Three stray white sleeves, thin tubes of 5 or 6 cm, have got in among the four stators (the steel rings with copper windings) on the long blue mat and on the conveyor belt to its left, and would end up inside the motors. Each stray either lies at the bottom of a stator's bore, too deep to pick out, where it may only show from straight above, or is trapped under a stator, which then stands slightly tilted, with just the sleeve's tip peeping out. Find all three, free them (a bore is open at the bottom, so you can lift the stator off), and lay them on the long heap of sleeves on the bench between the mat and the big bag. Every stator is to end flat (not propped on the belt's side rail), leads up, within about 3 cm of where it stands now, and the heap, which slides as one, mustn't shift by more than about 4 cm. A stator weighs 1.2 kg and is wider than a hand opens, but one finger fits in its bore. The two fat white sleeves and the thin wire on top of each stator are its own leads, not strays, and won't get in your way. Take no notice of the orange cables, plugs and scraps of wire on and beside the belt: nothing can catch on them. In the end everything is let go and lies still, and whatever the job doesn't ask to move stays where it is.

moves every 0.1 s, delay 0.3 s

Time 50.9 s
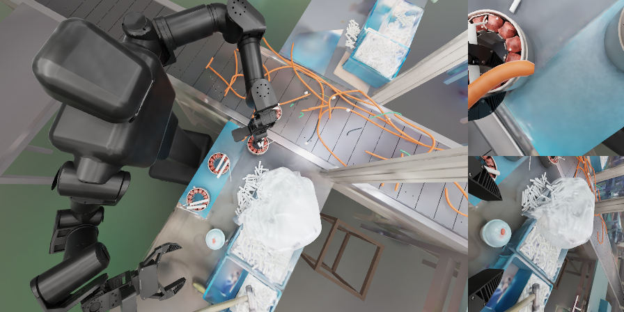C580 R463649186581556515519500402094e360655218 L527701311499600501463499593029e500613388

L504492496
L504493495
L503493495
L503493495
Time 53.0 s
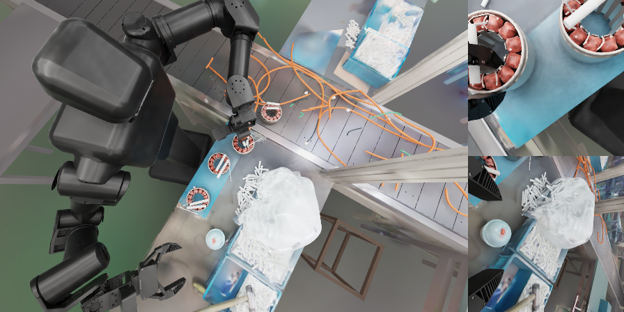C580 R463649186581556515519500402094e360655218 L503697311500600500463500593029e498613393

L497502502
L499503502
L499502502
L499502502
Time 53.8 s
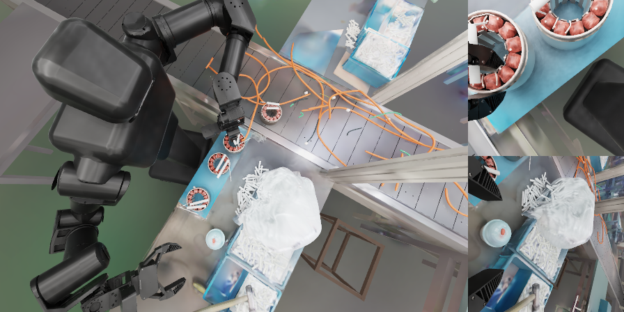C580 R463649186581556515519500402094e360655218 L497696312500600500463500593029e497613395

hold
L500506500
L500512500
L499511500
L499507500
L500505499
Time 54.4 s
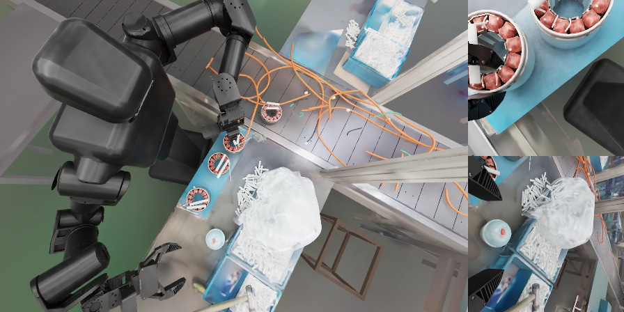C580 R463649186581556515519500402094e360655218 L497699312500600500463500593029e497614394

L501503500499500500514
L500502500499500500513
L500501501500500500512
L498502502501500501506
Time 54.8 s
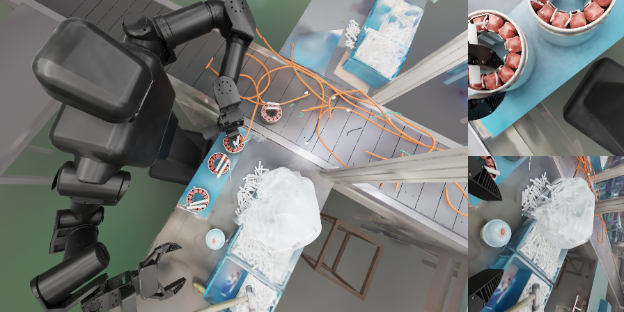C580 R463649186581556515519500402094e360655218 L497701312500600500464500593029e497615394

L498502502
L498502502
L498502502
L499502502
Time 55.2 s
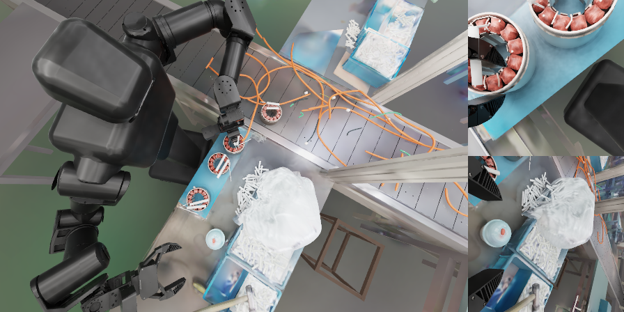C580 R463649186581556515519500402094e360655218 L497700312501600499464501593041e497615394

L499496501501499501509
L499489501500499500509
L501484498499500499507
L501483499
L501486499
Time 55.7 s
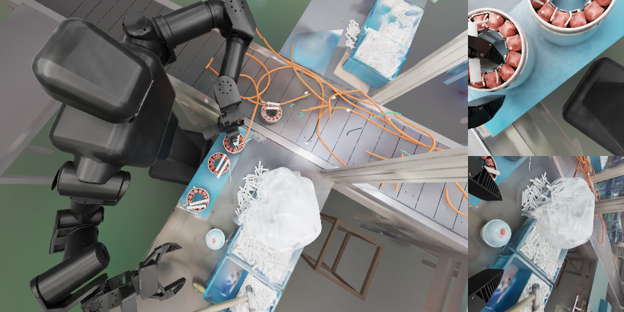C580 R463649186581556515519500402094e360655218 L497699312500600500463500593048e497614394

L501486499
L500485500
L501483499
L501484499
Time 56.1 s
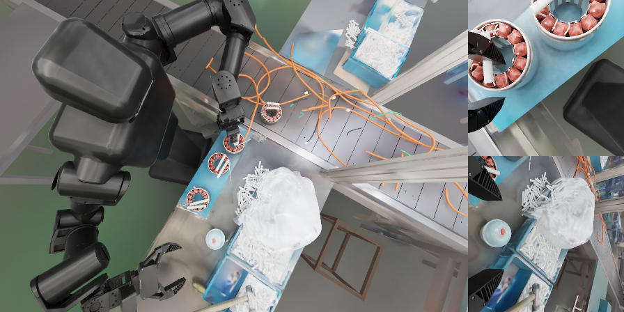C580 R463649186581556515519500402094e360655218 L496694312500600500464500593050e497612395

L502487499
L501487500500500500540
L500485500500500500540
L501483499499500499537
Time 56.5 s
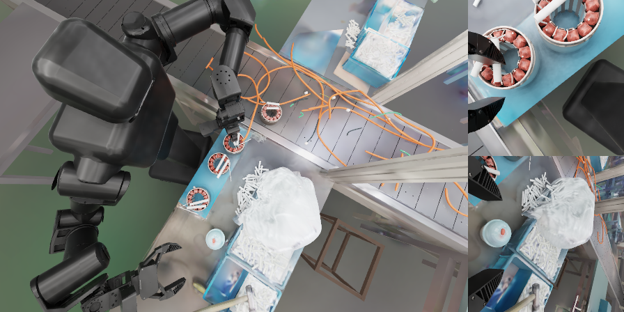C580 R463649186581556515519500402094e360655218 L497688312500600500463500593050e497610396

L501483499499500499519
L501484499500500500508
L501490499
L502496499
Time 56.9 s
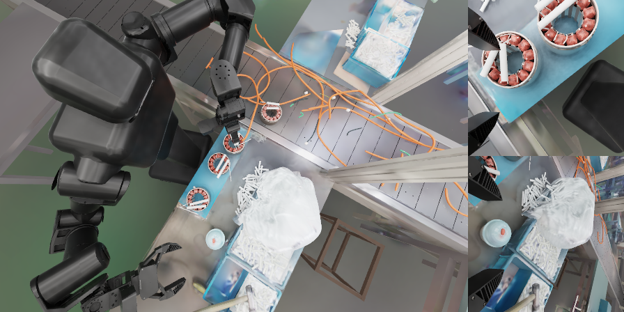C580 R463649186581556515519500402094e360655218 L497682312500600500463500593094e497608396

hold
hold
R500499499498499501500e499497498
R500498497493497503500e495489491
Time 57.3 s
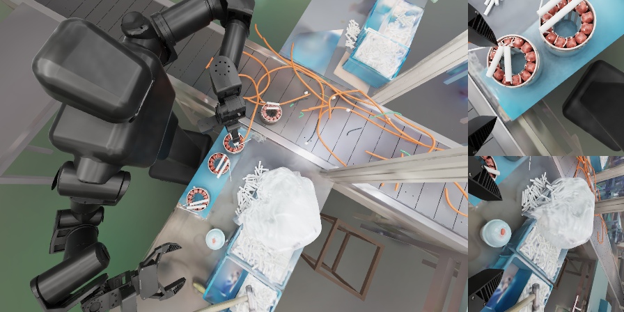C580 R463649186581556515519500402094e359654218 L497680312499600500463500593095e497606397

R501496495486492506500e491478483
R503494494479488510500e489466473
R507495498475483513500e491455465
R512498505472476516500e497447461
R517504514470470518500e506442457
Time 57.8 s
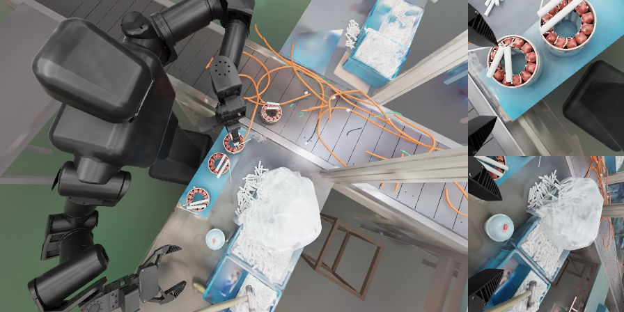C580 R464647184575565512529484406094e358646211 L497680312500600500463500593095e497606397

R520511524470465519500e516440456
R519521535472460521500e528442457
R516531546475456522500e541448460
R511540554479453521500e550457464
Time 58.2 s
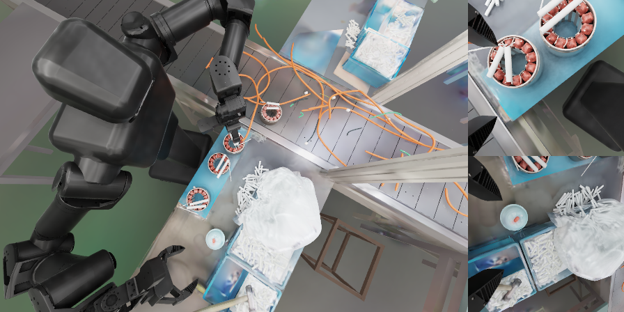C580 R471648189555584506568460439094e361625196 L497680312500600500463500593095e497606397

R503546559483452520500e556468470
R493549560486453518500e560481476
R485548559490455516500e559493483
R479543556494458515500e556502488
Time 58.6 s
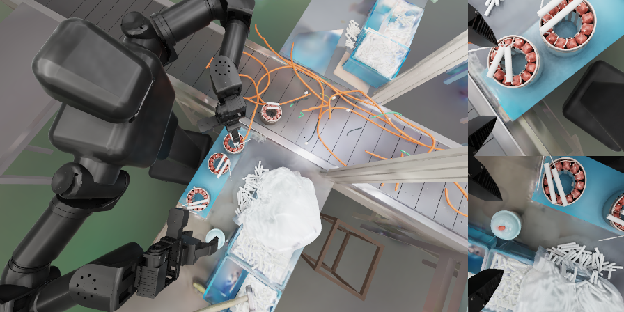C580 R476662210526597502596474508094e378608182 L497680312500600500463500593095e497606397

R478537550496464512500e550508493
R479530540498471509500e540511497
R481521531500478506500e528511499
R488512518500487503500e516508500
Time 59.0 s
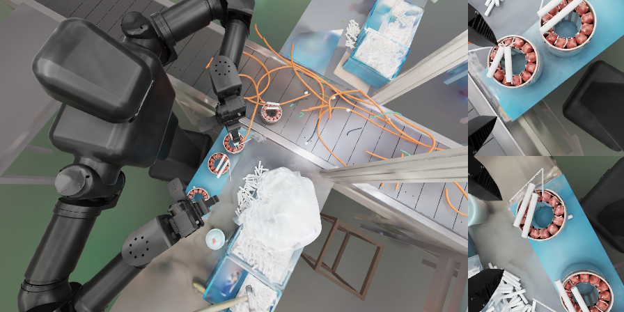C580 R469679232506600500577495563094e399606176 L497680312500600500463500593095e497606397

R495505507500495502500e507504500
R498501502
hold
hold
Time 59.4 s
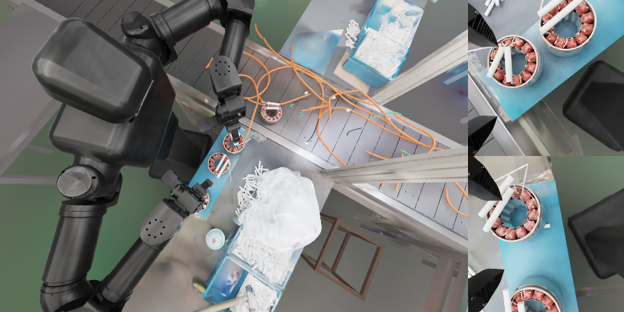C580 R464684240500600500562500578094e408609175 L497680312500600500463500593095e497606397

hold
R499505500500500500460
R499510501500500500460
R499514501500500500460
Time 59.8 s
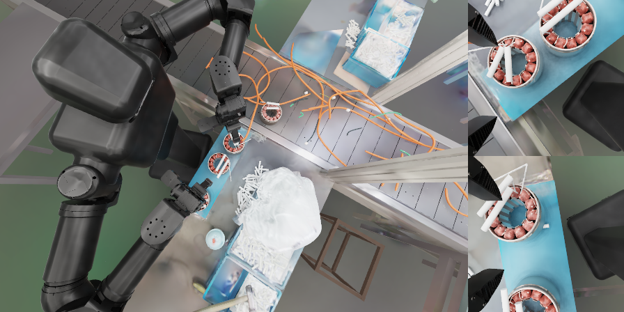C580 R464684240500600500562500578094e408609175 L497680312500600500463500593095e497606397

R500515501500500500475
R500515501500500500491
R500515500
R499515500
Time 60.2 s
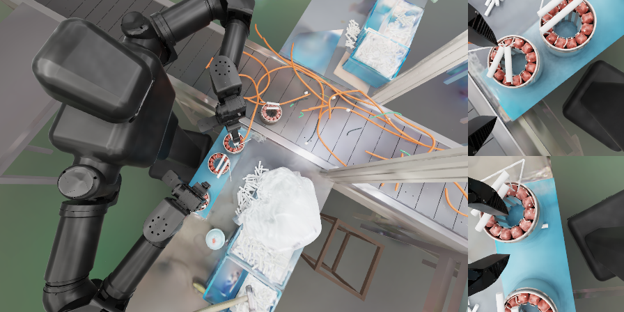C580 R464689240500600500562500578053e409610175 L497680312500600500463500593095e497606397

R499514500
R500513501
R500511500
R500508500
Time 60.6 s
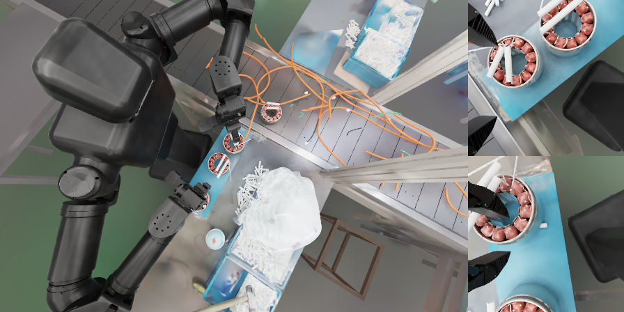C580 R464695240500600500562500578051e410612176 L497680312500600500463500593095e497606397

R500508500500501500490
R501508501500500500490
R500507501500500500492
R500504500500500500460
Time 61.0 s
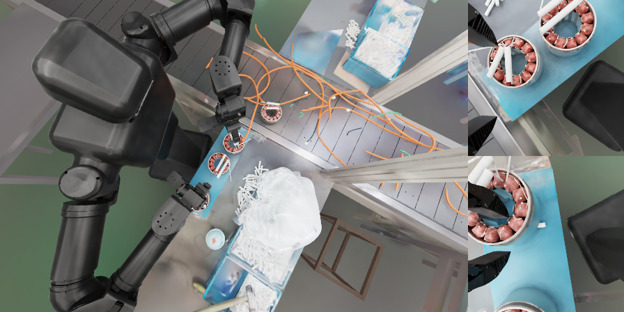C580 R464698240500600500562500578049e411613176 L497680312500600500463500593095e497606397

R500502500500500500460
R500500500500500500467
R500500499500500500471
R500500499500500500471
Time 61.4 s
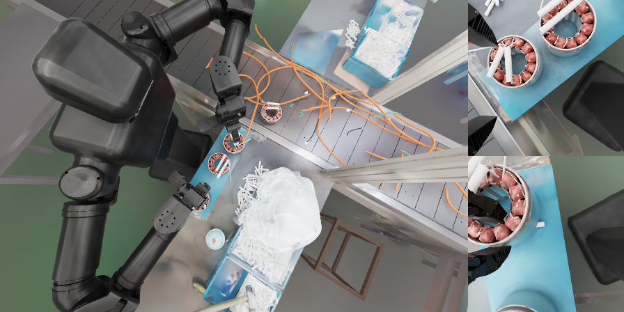C580 R464700241500600500562500578030e411614176 L497680312500600500463500593095e497606397

R500501499500500500471
R500495499
R500489499
R501484500
R504481502
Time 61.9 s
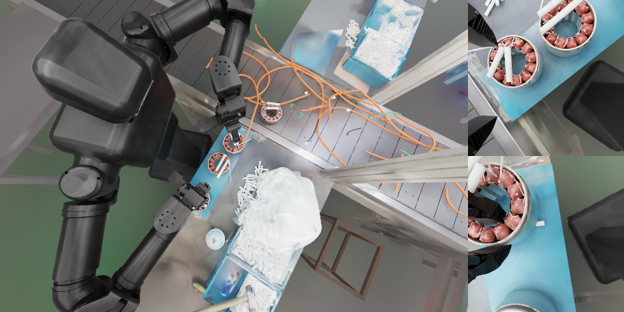C580 R464700240500600500562500578030e411613176 L497680312500600500463500593095e497606397

R503486501
R503492501
R502496501
R502497501
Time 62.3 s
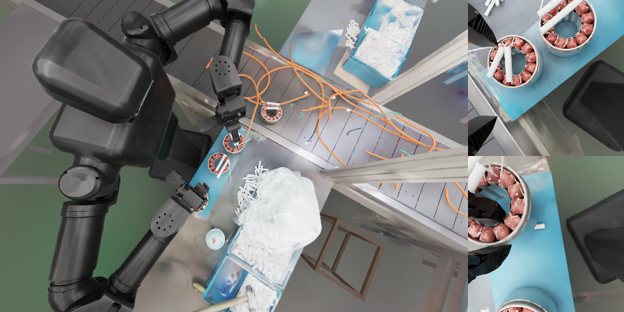C580 R463695240499600500563500578030e410612176 L497680312500600500463500593095e497606397

R502497501
R502498501
hold
hold
hold
